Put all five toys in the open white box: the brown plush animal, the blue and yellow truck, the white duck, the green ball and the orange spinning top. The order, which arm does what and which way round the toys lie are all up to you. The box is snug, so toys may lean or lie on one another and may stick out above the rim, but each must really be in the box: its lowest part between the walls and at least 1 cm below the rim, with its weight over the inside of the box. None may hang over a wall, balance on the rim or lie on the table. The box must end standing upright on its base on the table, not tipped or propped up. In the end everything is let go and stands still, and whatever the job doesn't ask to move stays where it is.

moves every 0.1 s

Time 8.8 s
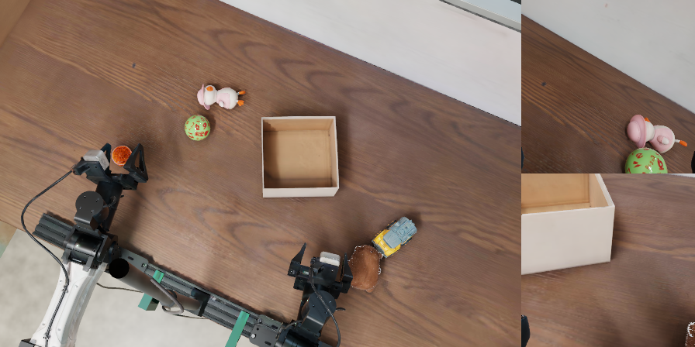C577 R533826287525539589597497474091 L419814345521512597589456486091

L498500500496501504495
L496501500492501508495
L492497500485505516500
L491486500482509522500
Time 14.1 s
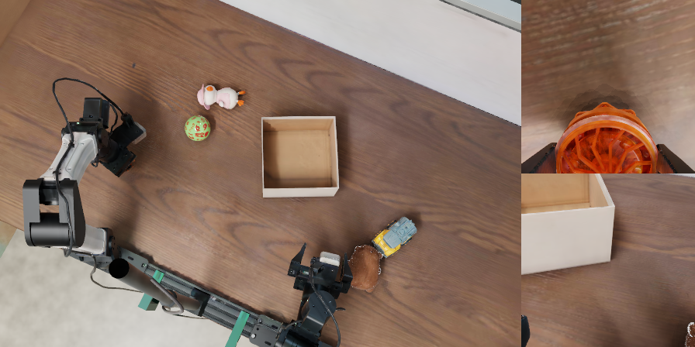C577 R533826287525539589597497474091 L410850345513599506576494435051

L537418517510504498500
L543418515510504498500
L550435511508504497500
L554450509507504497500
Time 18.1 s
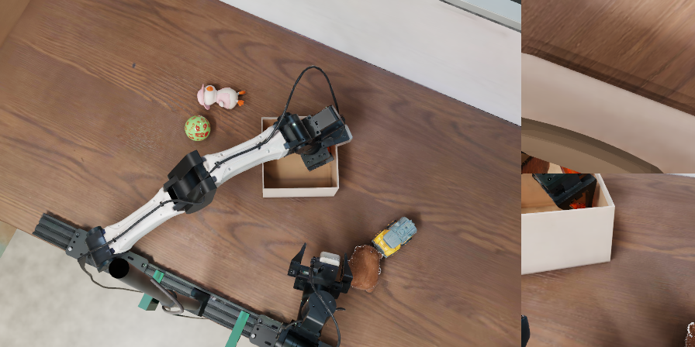C577 R533826287525539589597497474091 L535851353533594512537499407063

L493479497
L483454497501501499500
L475425498502502497500
L463405507504505496500
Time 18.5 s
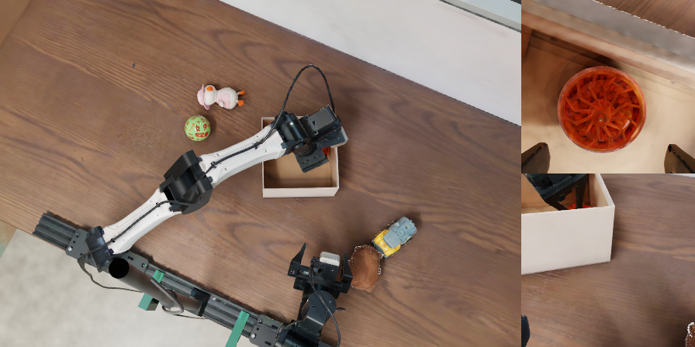C577 R533826287525539589597497474091 L531848350528595510536499407063

L454397517506508496500
L441425532506510500528
L437453540505513503528
L432476543503516506513
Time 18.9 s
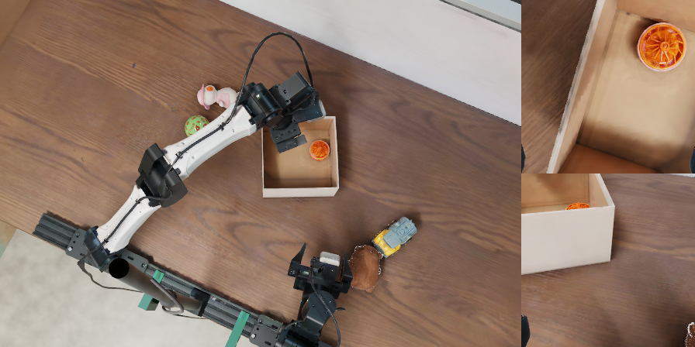C577 R533826287525539589597497474091 L515823360529595514532505405090

L426487542501519508500
L425488543502522507500
L425484543504523506500
L430482539505523504500
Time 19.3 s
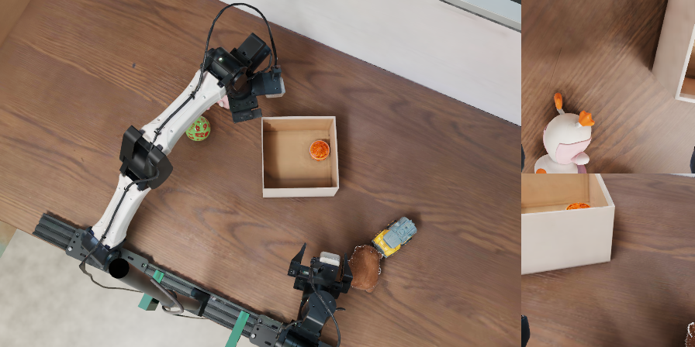C577 R533826287525539589597497474091 L487825379518598510516507402090

L434481535505523504500
L453492524503520503500
L470503518501516502500
L488516510499512502500
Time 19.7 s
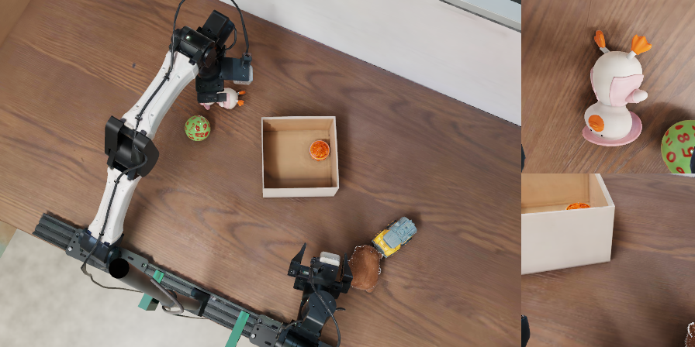C577 R533826287525539589597497474091 L471825388514598510503509400090

L497529505496509502500
L499526501496506502500
L500515500497504501500
L499504498
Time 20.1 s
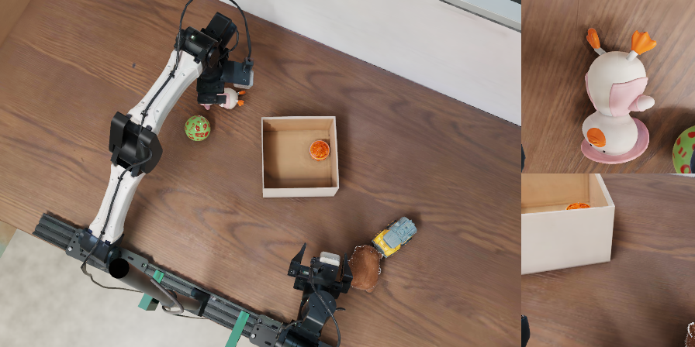C577 R533826287525539589597497474091 L471832389512599506496507400090

L499502498
L499501498
L499501498
L499501498
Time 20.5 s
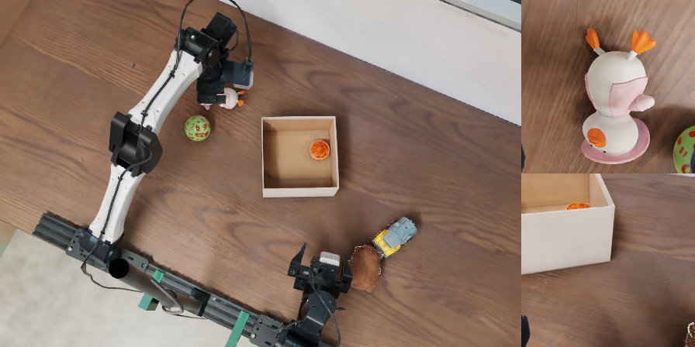C577 R533826287525539589597497474091 L471832389512599506495507400090

hold
L500508497
L501515495498500499500
L502532494
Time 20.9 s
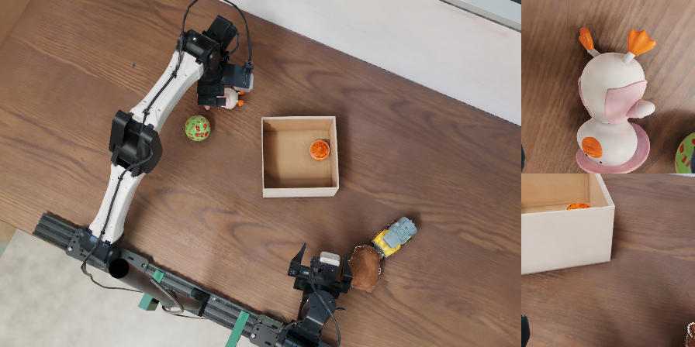C577 R533826287525539589597497474091 L471837389512599505494505400090

L505539496
L505537496
L505532495
L504525495
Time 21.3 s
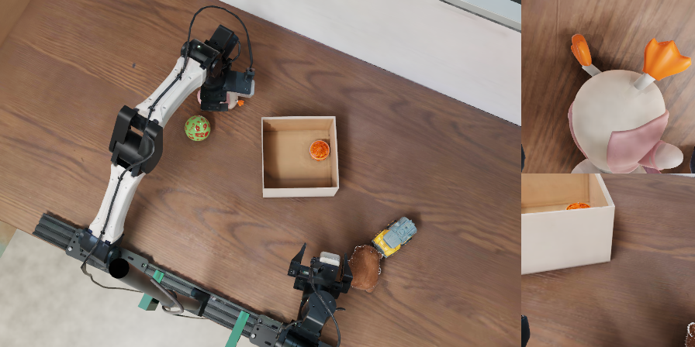C577 R533826287525539589597497474091 L472848391513599506494507400090

L503524494
L503518492497500501500
L503512493
L503507493498500500494
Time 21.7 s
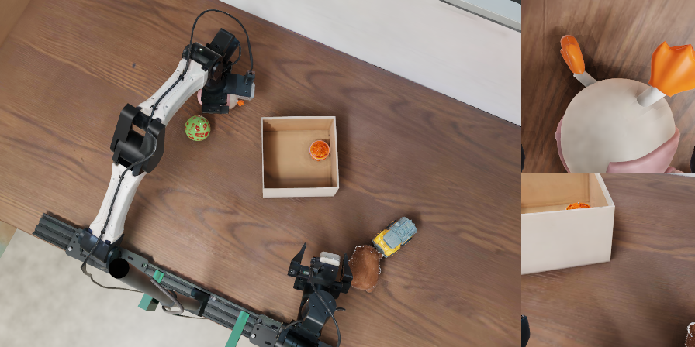C577 R533826287525539589597497474091 L472852390512599505494506400089

L503505494498500500494
L503505493498500500488
L504505494498500500488
L503505494498500500488
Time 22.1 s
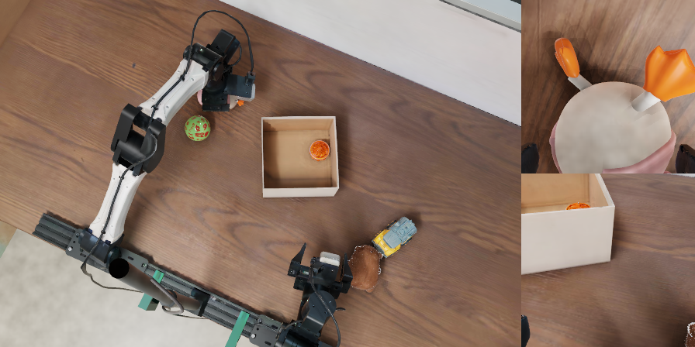C577 R533826287525539589597497474091 L472853390512599505494505400073

L502504496499499500488
L501503497499499500488
L500500499500499500488
L500499500500499500488
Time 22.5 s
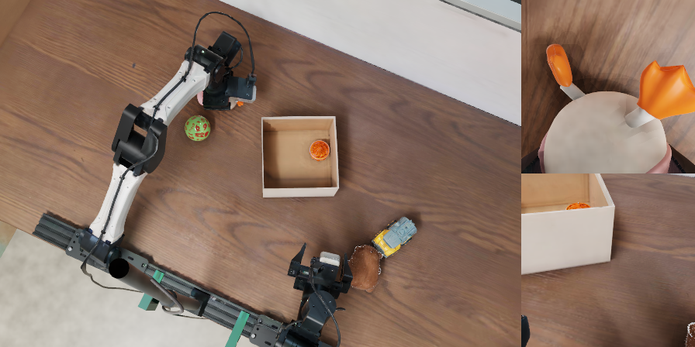C577 R533826287525539589597497474091 L473854389512599504494504400055

L500499500500500500488
L500499500500500500488
L500499500500500500488
L500499500500500500494
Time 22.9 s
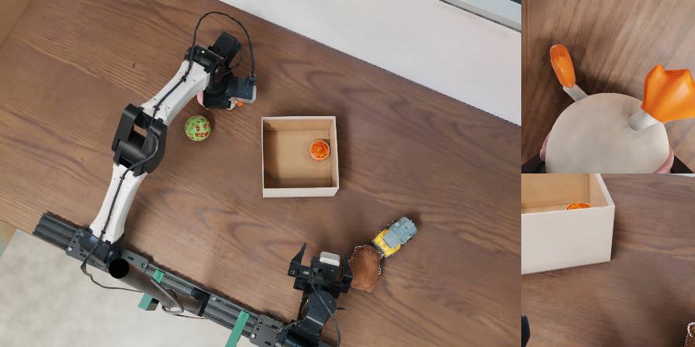C577 R533826287525539589597497474091 L473854389512599504495504400049

L500489500500500500494
L500479500500500500494
L504454501502500499504
L510432504506500497500
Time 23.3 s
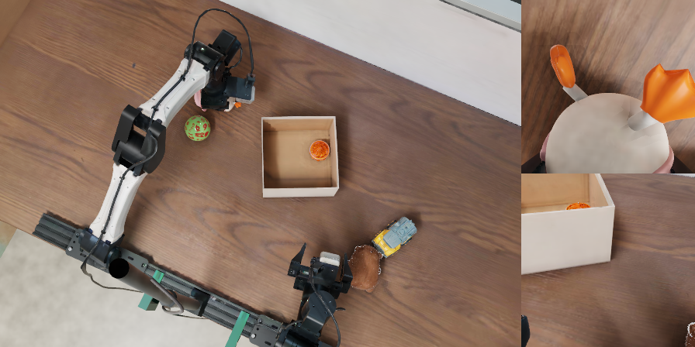C577 R533826287525539589597497474091 L471850386509600499495500400049

L523418499512499493500
L532413492516498491500
L541411479518497490500
L548405475520496489500
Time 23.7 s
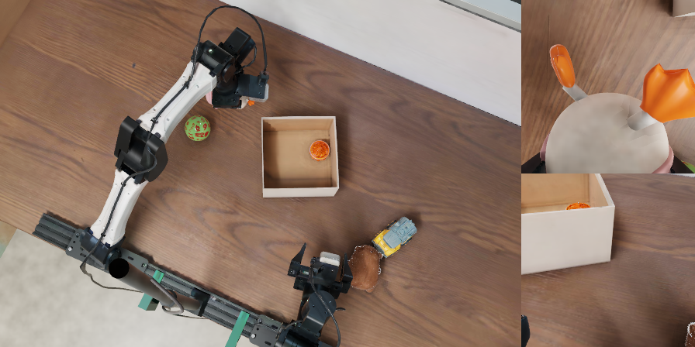C577 R533826287525539589597497474091 L483831381515599507494508400049

L552418470520494490500
L552437467518492491500
L553458463516491492500
L557467463516490491500
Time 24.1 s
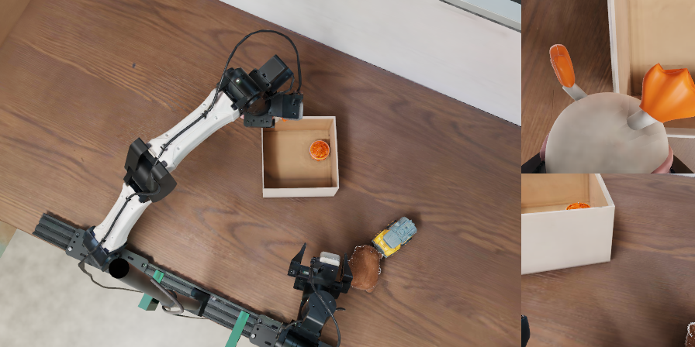C577 R533826287525539589597497474091 L504819366522596519496521402049

L553470463515489491500
L549472466514489491500
L533483484512490492500
L520496500509490494500
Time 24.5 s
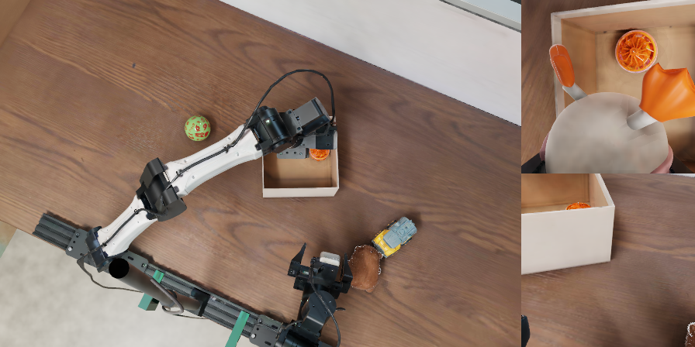C577 R533826287525539589597497474091 L522816350529591528501530404049

L501530512504491503500
L490555518500492509500
L487571518498494514500
L485575519496495516500
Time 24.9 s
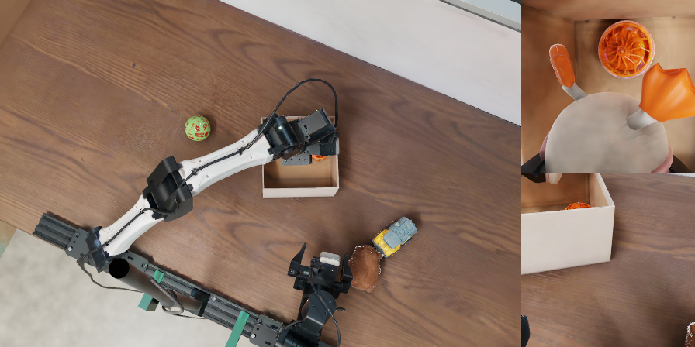C577 R533826287525539589597497474091 L522834351519595526502526403049

L487558520498496511500
L490541520501496506500
L494520518503497501500
L495512516504498501500
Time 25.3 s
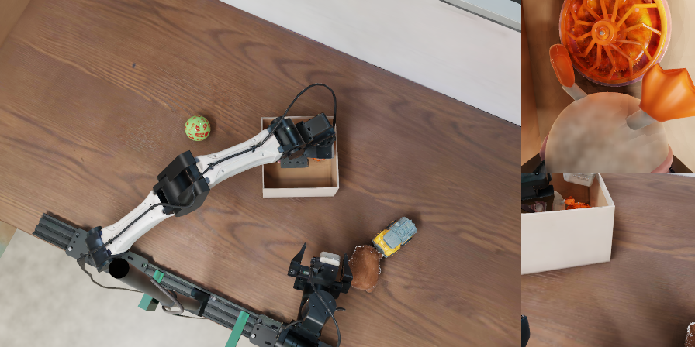C577 R533826287525539589597497474091 L520850353512597523502523403049

L494507514503498501500
L493504513503498501500
L493502513503498502500
L493501511503498502500
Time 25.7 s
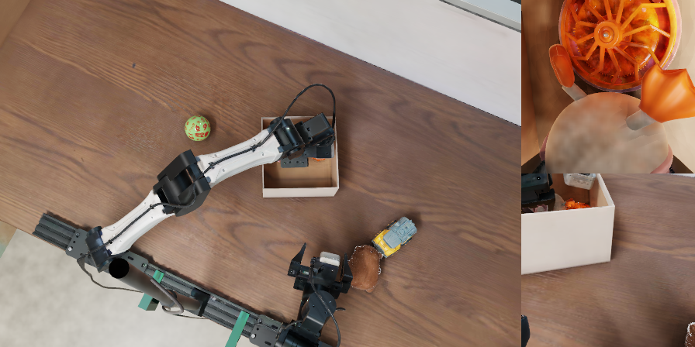C577 R533826287525539589597497474091 L520851354513596523503523403049

L493500511503499502500
L493500511503499502500
L494500510503499502500
L495500508
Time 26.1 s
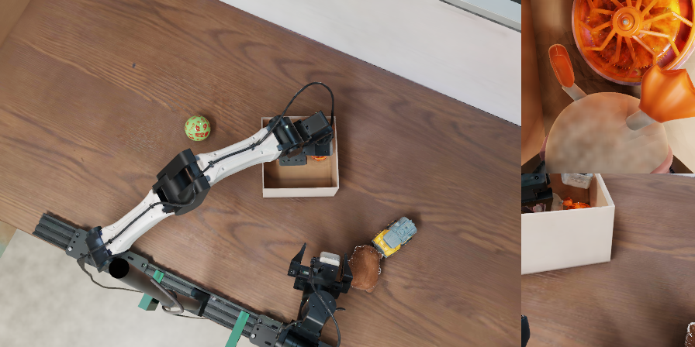C577 R533826287525539589597497474091 L519851356511596525504525403049

L498500505
L499500501
hold
hold
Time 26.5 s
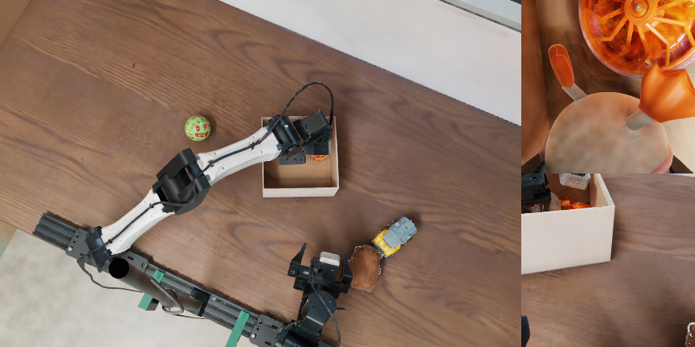C577 R533826287525539589597497474091 L518851356510596526503526403049

L502498500
L502498500
L502498500500500499520
L502498500500500499520
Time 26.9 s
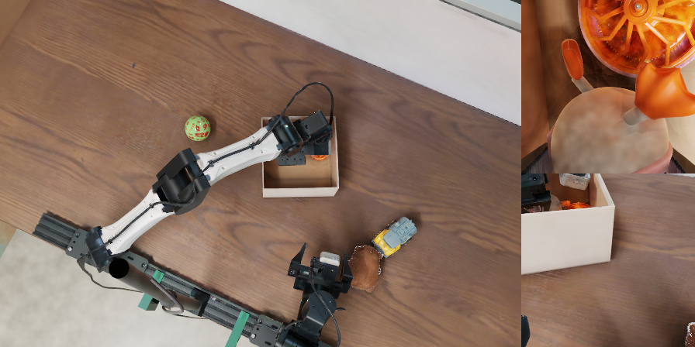C577 R533826287525539589597497474091 L518851356510596526503526403056

L503487499500500499512
L503476498
L506448496502500495500
L508427495504501491500
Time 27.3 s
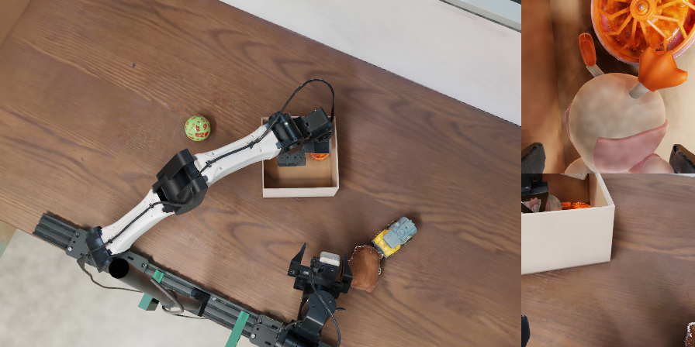C577 R533826287525539589597497474091 L517846356509596525503525403068

L495416496503501492500
L484403499502502491500
L468416505500503493522
L452439512497503495522
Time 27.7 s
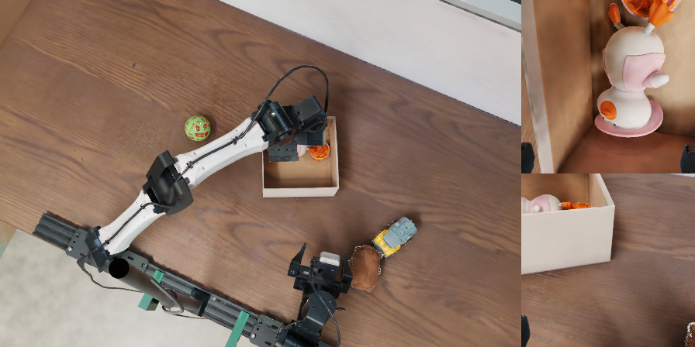C577 R533826287525539589597497474091 L510826357510596526503525403084

L431465514492504500510
L418484510488506505500
L415489508487508504500
L416487507489510501500
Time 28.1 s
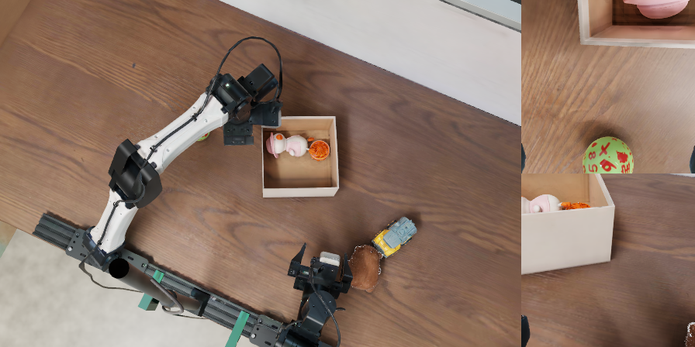C577 R533826287525539589597497474091 L481824364502599514501514401089

L425484505491510498500
L434483503492510497500
L455500500494510496500
L470518497495509496500
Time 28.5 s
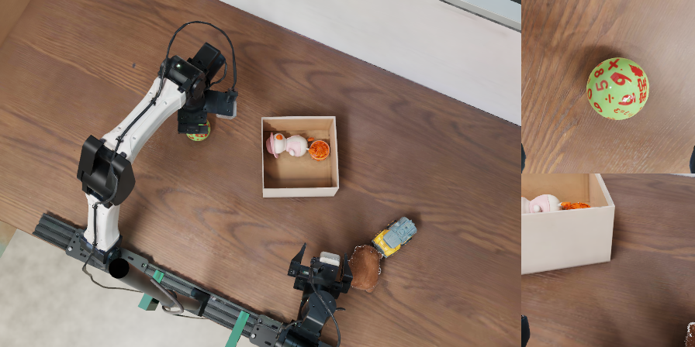C577 R533826287525539589597497474091 L459823368500600506498506400089

L487528495496508496500
L496529493497506496500
L502514494498503496500
L502503493498502496500
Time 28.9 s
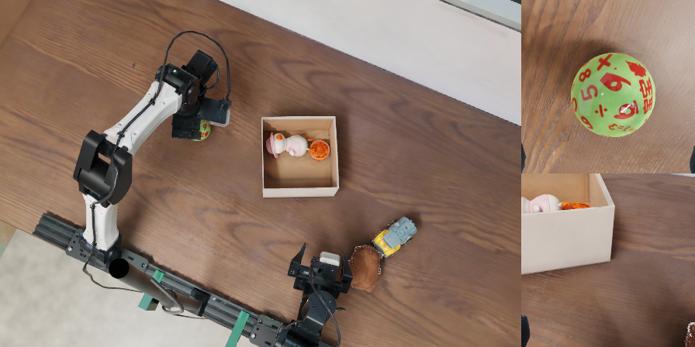C577 R533826287525539589597497474091 L455835368500600504492504400089

L503496495499501496500
L503495495499501496500
L503494495499500496500
L504494495499500496500
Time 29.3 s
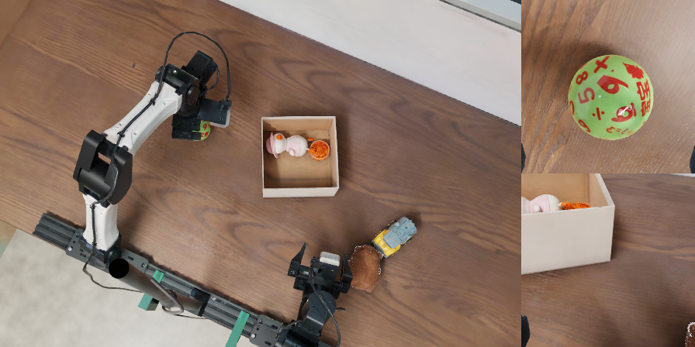C577 R533826287525539589597497474091 L455835367501600503491503400089

L503494496500500496500
L502493498
L501493499
L501495500
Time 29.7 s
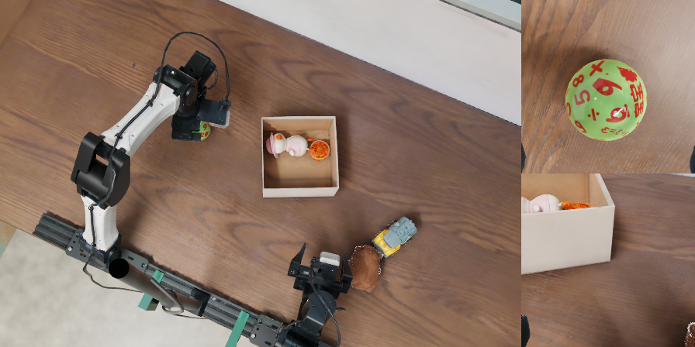C577 R533826287525539589597497474091 L456834366504600503491503400089

hold
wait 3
L500504502498501503500
L501508503497502506500
L502525505498502506500
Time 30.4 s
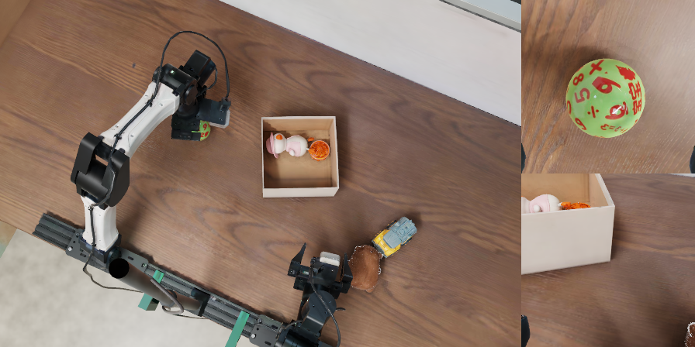C577 R533826287525539589597497474091 L456833366504600502491503400089

L502543506499502505500
L499552503498501505500
L495552496495501506500
L495542495496501506500
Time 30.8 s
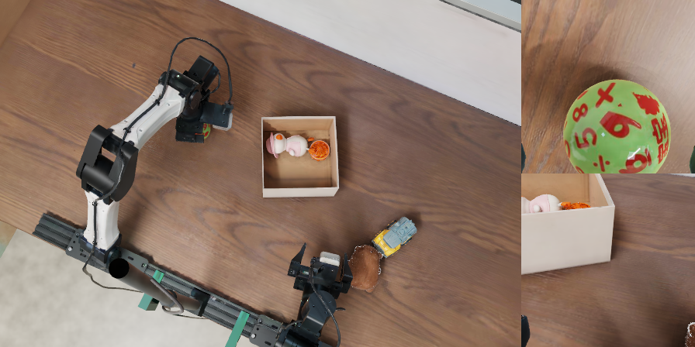C577 R533826287525539589597497474091 L457845368504600503490504401089

L496534496497501505500
L497525496497501505500
L497520497497501505500
L497517497497501505500
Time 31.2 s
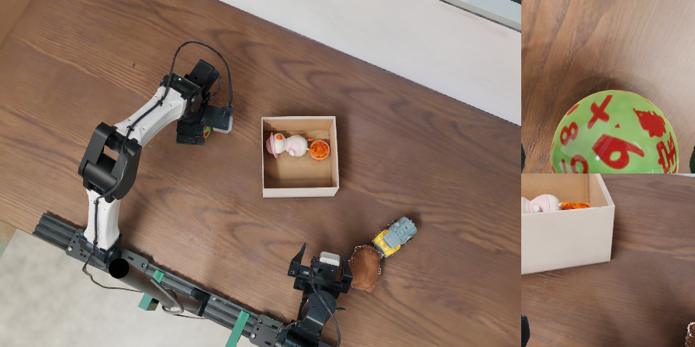C577 R533826287525539589597497474091 L457848368504600503490503401089

L497516497497501505500
L497516497497501505494
L497516497497501505494
L497512498498501504488
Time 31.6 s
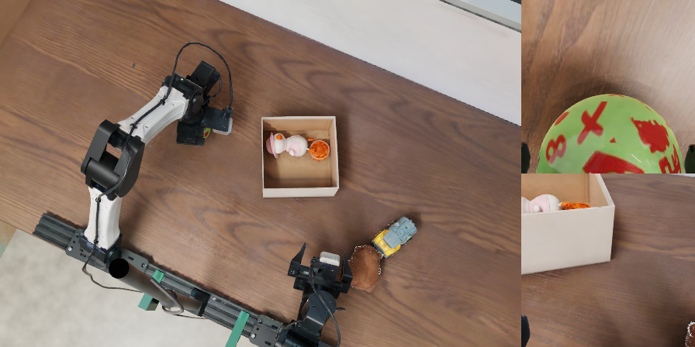C577 R533826287525539589597497474091 L456851368502600501490501400084

L499505499499500502488
L501501500500500501488
L502500500500500501488
L502500500500500500488
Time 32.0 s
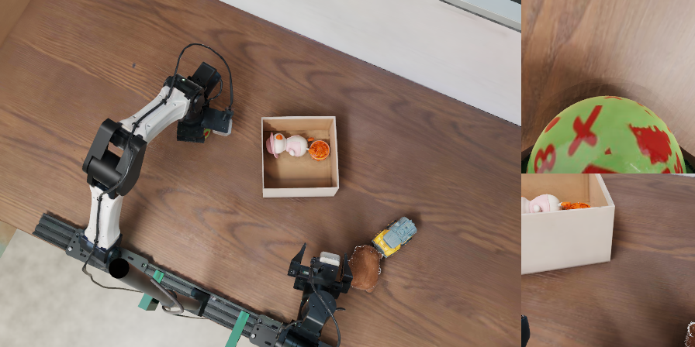C577 R533826287525539589597497474091 L456853368499600500490500401063

L502499502501500499488
L502498502501500499488
L501498501500500500488
L501498501500500500488
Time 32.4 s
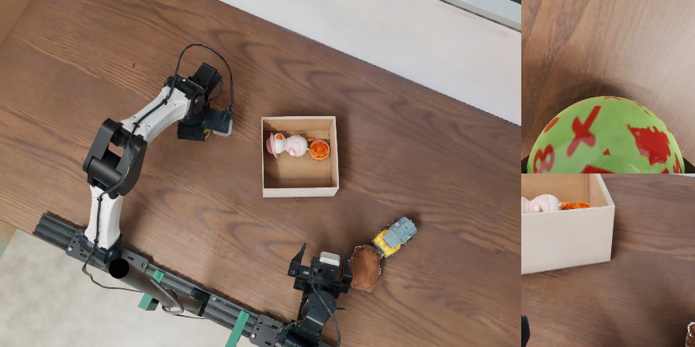C577 R533826287525539589597497474091 L456853368499600500490500401055

L502498502501500499494
L502498502501500499494
L501498501500500499494
L501499500500500500504
L501499501
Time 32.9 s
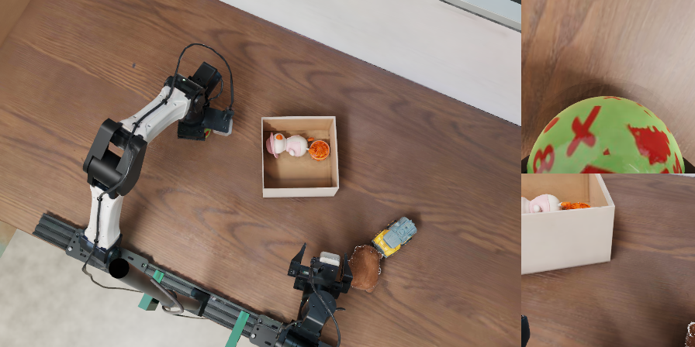C577 R533826287525539589597497474091 L456852368499600501490500401055

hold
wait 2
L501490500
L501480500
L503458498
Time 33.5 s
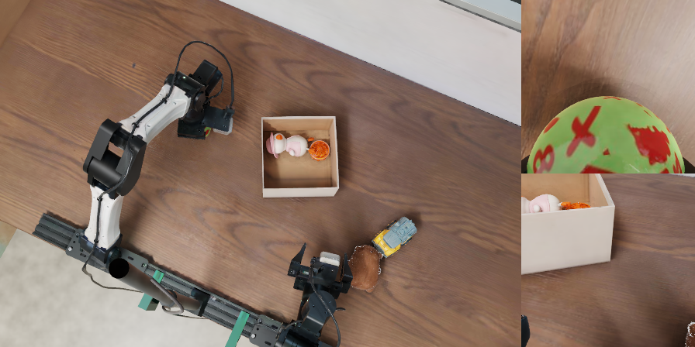C577 R533826287525539589597497474091 L456850368499600500490500401055

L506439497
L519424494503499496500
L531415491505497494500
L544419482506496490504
